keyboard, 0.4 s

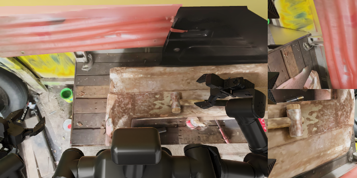R 300 1002 342, -50 85 12, 18 -3 98, 108. L -460 996 243, 27 58 77, 94 -1 -33, 108. Camera 1297, 0 94 34, 100 0 0

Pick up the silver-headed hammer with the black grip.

R> d7 f25 s12 k8 q9 l8
